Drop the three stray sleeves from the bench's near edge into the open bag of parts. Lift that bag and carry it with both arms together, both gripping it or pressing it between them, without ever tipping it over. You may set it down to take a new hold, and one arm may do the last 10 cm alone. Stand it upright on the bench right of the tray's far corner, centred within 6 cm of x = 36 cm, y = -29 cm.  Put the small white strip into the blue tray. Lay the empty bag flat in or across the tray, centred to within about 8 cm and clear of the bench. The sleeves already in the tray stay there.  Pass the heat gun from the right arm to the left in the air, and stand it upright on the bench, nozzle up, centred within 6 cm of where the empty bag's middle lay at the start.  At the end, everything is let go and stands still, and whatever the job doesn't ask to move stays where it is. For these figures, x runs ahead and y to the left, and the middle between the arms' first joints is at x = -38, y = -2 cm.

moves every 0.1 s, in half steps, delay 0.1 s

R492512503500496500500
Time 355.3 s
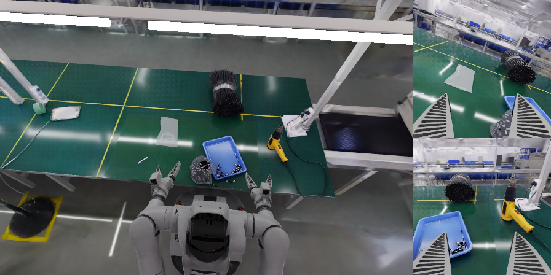C557 R577794378508540591600501491119e542747220 L448789391508536593594467504119e449749227

R482524503502492500500
R469542509504482500484
R459560511504476500484
R447576516506472502479
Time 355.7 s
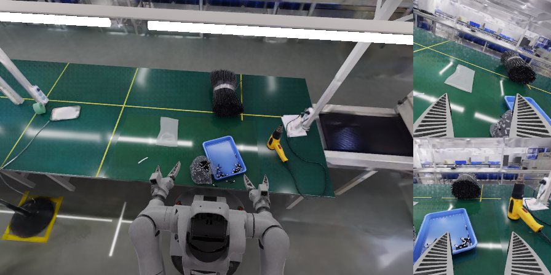C557 R572801378500539592600501500106e545750220 L448789391508536593594467504119e449749227

R437586519506466502486
R435590519508464501478
R435590521508464501486
R439584521508468501481
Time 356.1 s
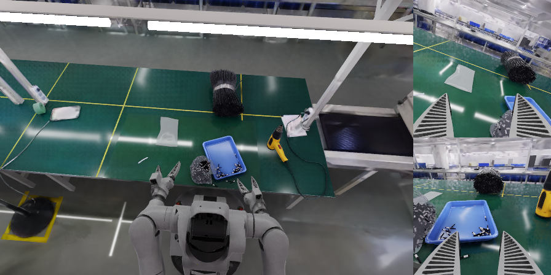C557 R560820381478535591597501523074e555760226 L448789391508536593594467504119e449749227

R443576521508470499488
R457558517506476500488
R469542515504482500495
R479524510502488500495
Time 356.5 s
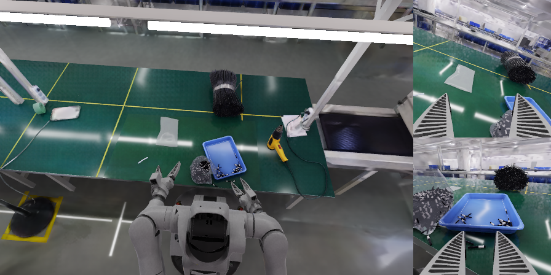C557 R550834383461532587591501541054e562770235 L448789391508536593594467504119e449749227

R485514507502492500500
R490506505
R494500502
R496498500
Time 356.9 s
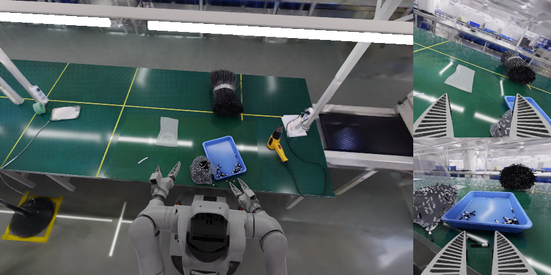C557 R548837384458531585590501544050e564773238 L448789391508536593594467504119e449749227

R496498500
R496498500
R496498500
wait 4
R496512504
R495524510
R497526510
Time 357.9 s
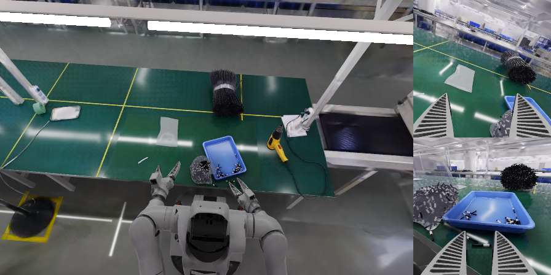C557 R547839385457531585589500545050e564773239 L448789391508536593594467504119e449749227

R499520510
R502514506
R502508504
R502504502500502500478
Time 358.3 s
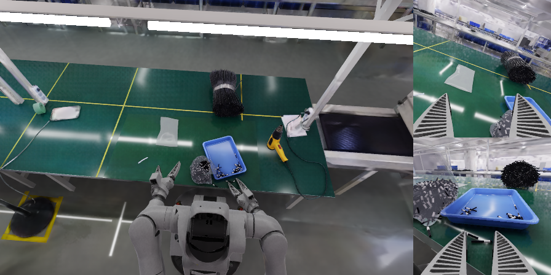C557 R546842386457531585589500546050e563775241 L448789391508536593594467504119e449749227

R502502502500502500478
R502502502500500500492
R502502502500500500493
R506478494500502500492
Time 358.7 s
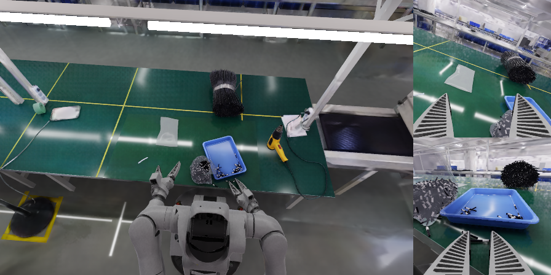C557 R546843386457531585589500545037e563775241 L448789391508536593594467504119e449749227

R507454485
R495428488498500498490
R479410494494500498490
R466402503494500498490
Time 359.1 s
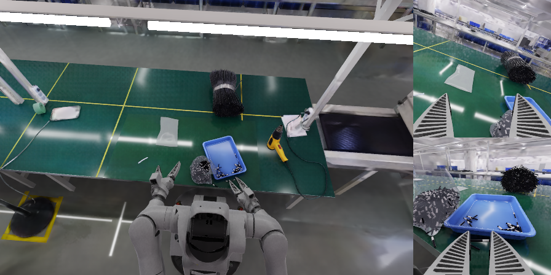C557 R545831385457532585589499545037e563772237 L448789391508536593594467504119e449749227

R456408508494502498490
R453410510494500496490
R453408510492500497490
R449410512492500497490
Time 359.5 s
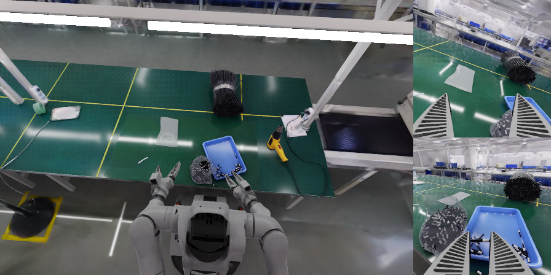C557 R536812387458536583589500545037e563768233 L448789391508536593594467504119e449749227

R447410516494500496490
R438418523494500496490
R428428526494500496490
R432458528498500494490
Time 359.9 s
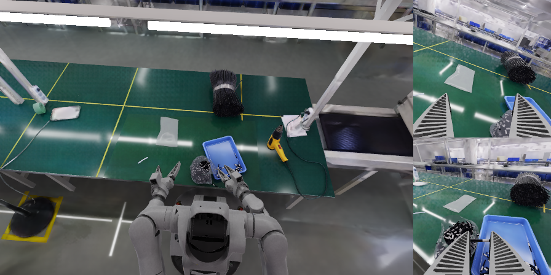C557 R522796390458542581589502545037e563773239 L448789391508536593594467504119e449749227

R440484531500500494490
R448498526
R471498518500502498490
R477504514
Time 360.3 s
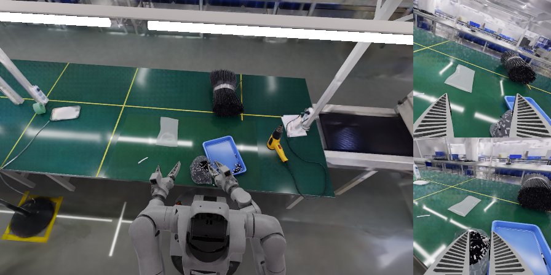C557 R510793394459544580589500546037e561782252 L448789391508536593594467504119e449749227

R475510512498502498490
R475512512e478512526
R481508512498500498490
R485508509
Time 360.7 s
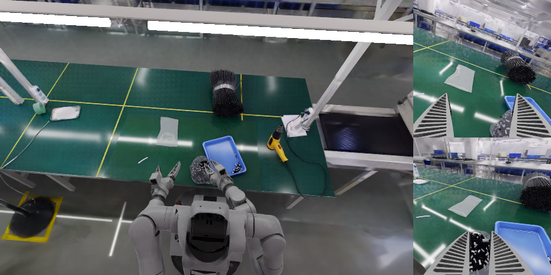C557 R504794396460546580589500545037e558784256 L448789391508536593594467504119e449749227

R489506509
R491506507
R490504505
R492504505e480500504
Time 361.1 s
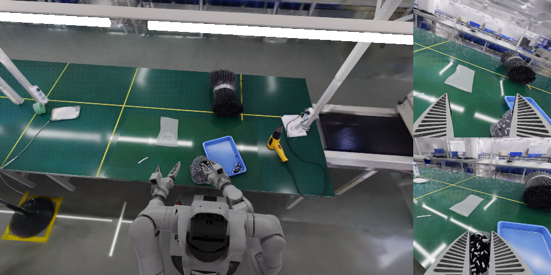C557 R502796397460546579589500545037e556785258 L448789391508536593594467504119e449749227

R492504505e478500504
R488504501498500500490
R492504501
hold
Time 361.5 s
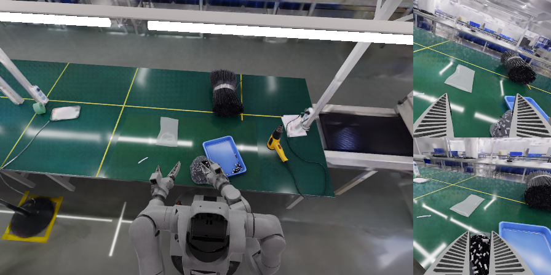C557 R500796398460546579589500545037e554785258 L448789391508536593594467504119e449749227

hold
hold
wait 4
R500500500500500500519
R500500500500500500519
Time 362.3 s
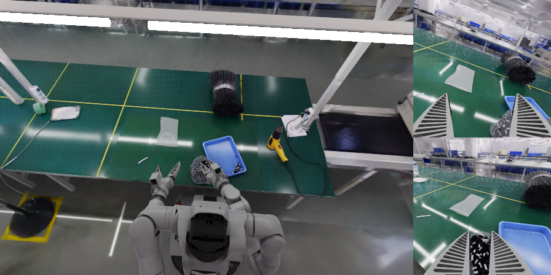C557 R500796398460547579589499545039e554785259 L448789391508536593594467504119e449749227

R500498500500500500514
hold
R499492482500496500500
R497488466500492500500
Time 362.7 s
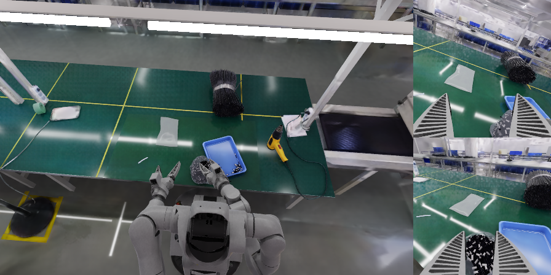C557 R500796398460547579589499545054e554784258 L448789391508536593594467504119e449749227

R493486436498486500494e529482458
R491482418498482500494e539474441
R498498402498476500490
R508514397500470500494
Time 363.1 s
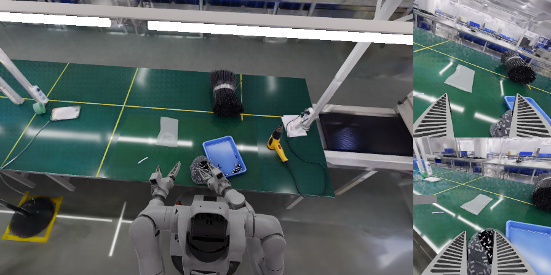C557 R499792386453546575584499554047e560781251 L448789391508536593594467504119e449749227

R502534422498472500494
R500544454496478500500
R506544473496480500494
R508540479498480502500
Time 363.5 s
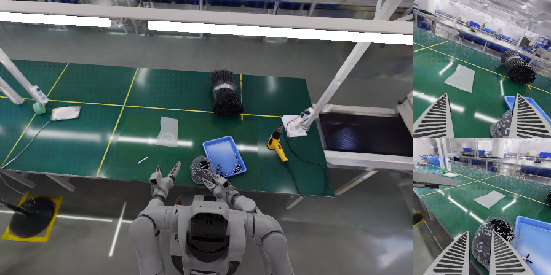C557 R502798375441547566574499567038e571773239 L448789391508536593594467504119e449749227

R517564493498478502493
R526588504498476500495
R535596515500476500493
R536592519500476502500
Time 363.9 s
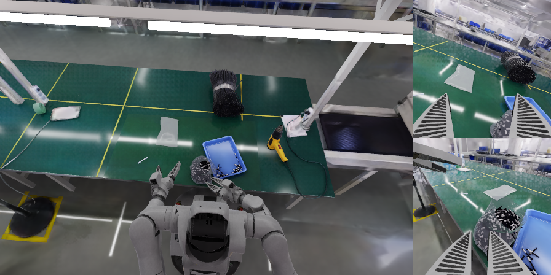C557 R507813374432547555563500578028e576774243 L448789391508536593594467504119e449749227

R536588521500478500494
R536582523502480500500
R530564520502484500500
R521550516502486502500
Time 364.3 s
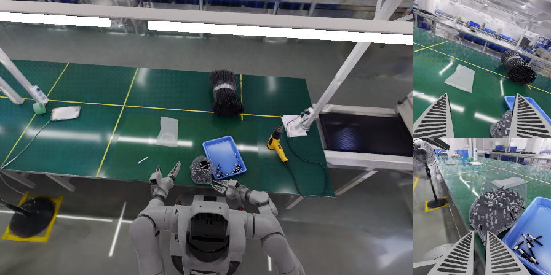C557 R514831377424548545551500586021e583779254 L448789391508536593594467504119e449749227

R513530511500490502500
R509516509
R500502504
hold
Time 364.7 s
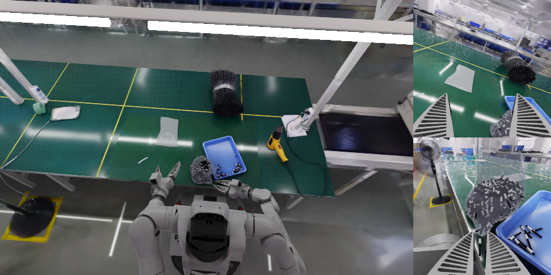C557 R517838380422548541546500589021e585781260 L448789391508536593594467504119e449749227

R496496496
R496496496
R498496496
hold
hold
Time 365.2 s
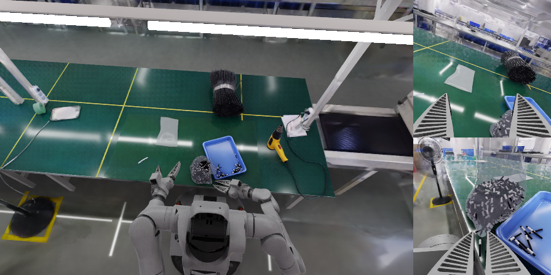C557 R517837379422547541546500589021e585781261 L448789391508536593594467504119e449749227

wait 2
R496510502
R494518502
R494516506
R497514508
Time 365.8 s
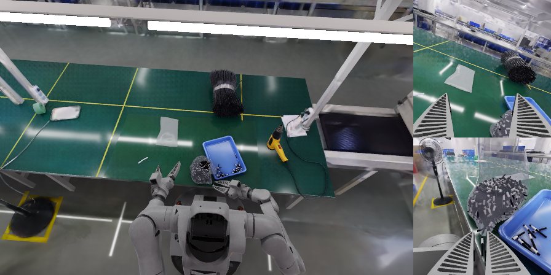C557 R515839379421547540546501589021e585781261 L448789391508536593594467504119e449749227

R497512508
R499512508
R500510506
R500508506
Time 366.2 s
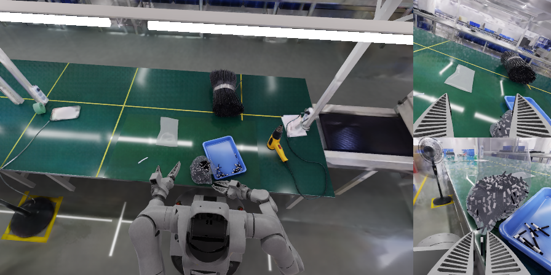C557 R515842379421547540546501589021e584782262 L448789391508536593594467504119e449749227

R498508506
R500508506
R500508504
R500506504
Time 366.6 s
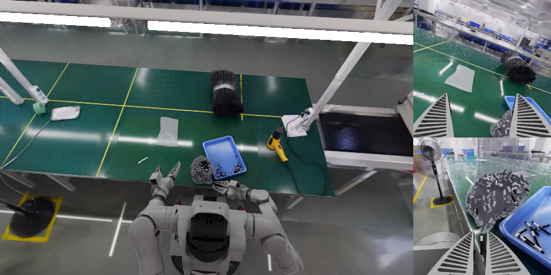C557 R515843380421547540546501589021e584782262 L448789391508536593594467504119e449749227

R502506504
R502504504
R502504502
R502506502
R502506502
R502504502
R502504502
R502504502
R502504502
R502504502
R502504502
R502504502
R502504502500500498479
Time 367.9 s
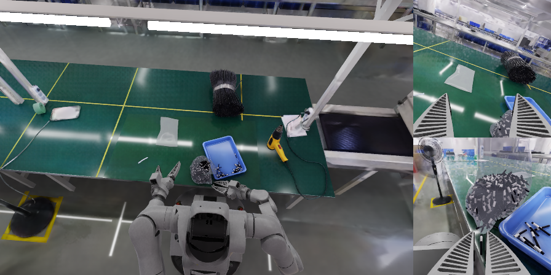C557 R514843380421546540546500589021e583782262 L448789391508536593594467504119e449749227

R502502502500500498479
hold
hold
R506474496
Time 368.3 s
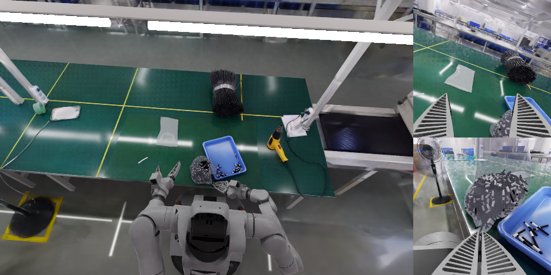C557 R515843380422547541546500589002e584782262 L448789391508536593594467504119e449749227

R513448491
R505414490502506502498
R489396487500514502498
R477386486498518502498
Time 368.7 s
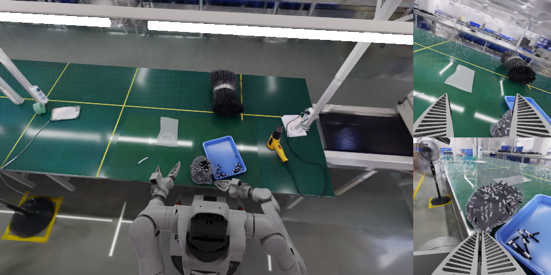C557 R516831380423548543548499588002e585780258 L448789391508536593594467504119e449749227

R471386486498520502498
R469386490500522502498
R469386492500524502498
R468388501500528502498
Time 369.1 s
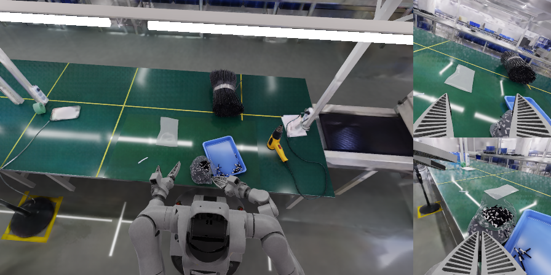C557 R511809378430548554561500579002e581777250 L448789391508536593594467504119e449749227

R467390509500530502498
R471426538502528502498
R475462564504522500498
R481480568504518500498
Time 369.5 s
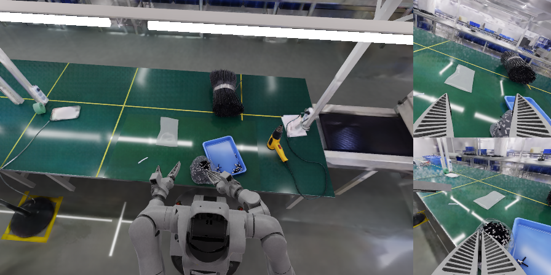C557 R504793381441548565575501566002e572781253 L448789391508536593594467504119e449749227

R489492559504514500498
R494504547502510500498
R495510537502508500498
R496508530502506500498
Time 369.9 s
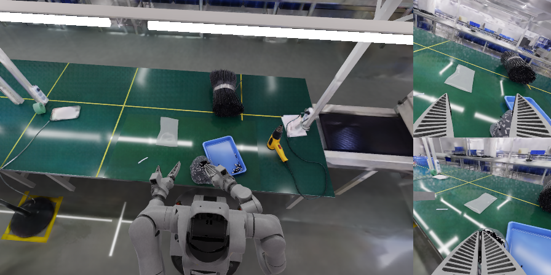C557 R501794391448548570580500560002e565786262 L448789391508536593594467504119e449749227

R496504524502506502498
R498500520
R497500516
R497500514502502500498
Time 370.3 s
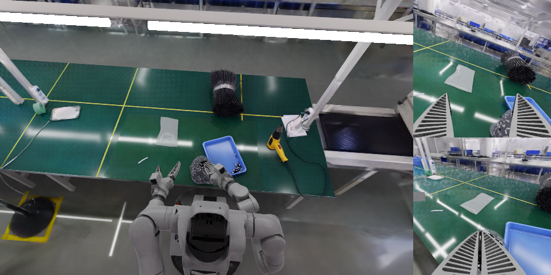C557 R500796395450547572582500557002e563787263 L448789391508536593594467504119e449749227

R497498514
R497498514502504500498
R499498514e480500502
R499498510
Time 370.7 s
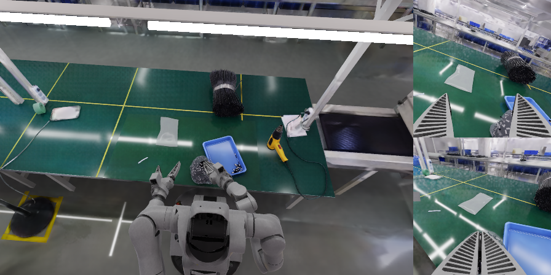C557 R500797397451548573583499556002e562787264 L448789391508536593594467504119e449749227

R496496504
R496496502
R498496502
R498496502
R500496502
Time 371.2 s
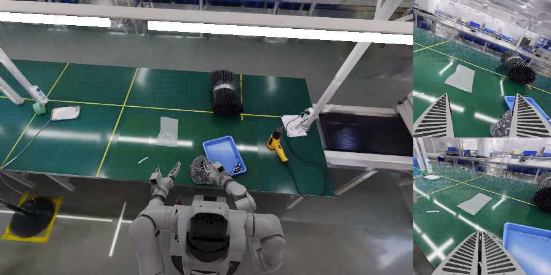C557 R500797398451547574583499555002e560787264 L448789391508536593594467504119e449749227

hold
hold
R500498500500500500521
R500498500500500500521
R500498500500500500515
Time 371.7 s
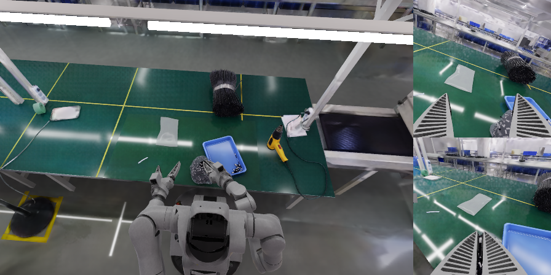C557 R500796398451547574583499555014e560787264 L448789391508536593594467504119e449749227

hold
R515494489498496500500
R530490480500492500500
R534490473500488500500e529492482
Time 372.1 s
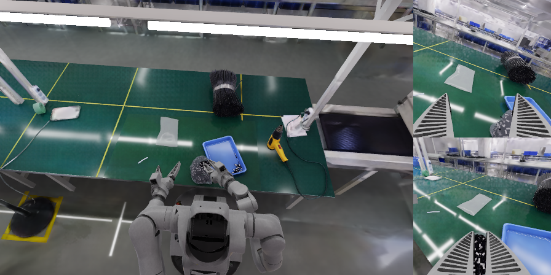C557 R502795397450547573583499556021e561787264 L448789391508536593594467504119e449749227

R530492470498488500500
R536492473500490500500
R534492469500488500500
R535496467498486500500
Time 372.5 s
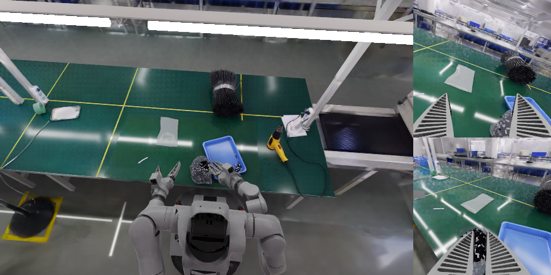C557 R510793393445547569578500562021e567786262 L448789391508536593594467504119e449749227

R539498467498484500500
R539498467500484500500
R541502467500484500500
R540516471498482500500
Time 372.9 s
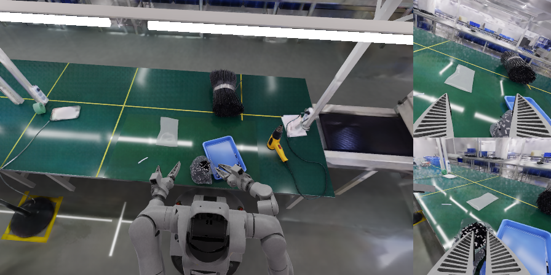C557 R520791387438547563571499570021e573784259 L448789391508536593594467504119e449749227

R536528477498482500500
R537530481500482500500
R539530481500482500500
R531540489498482500500e555484506
